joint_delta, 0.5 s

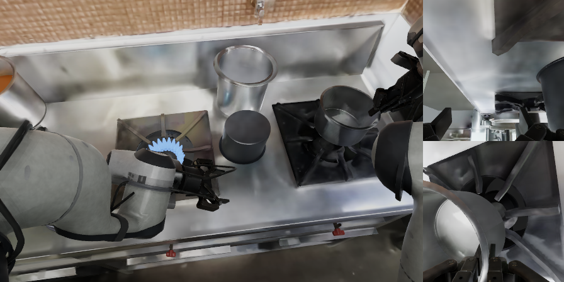R joints 4 43 -45 -82 45 97 -41, 618 -555 176, -1 33 -95, -13 -94 -32, 11. L joints 3 14 -30 -140 -94 142 -34, 412 -49 113, 6 -80 -60, 100 6 1, 88. Camera 124 10 855, 52 -3 -85, -6 -100 0

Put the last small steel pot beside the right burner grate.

R759205445095364705508489
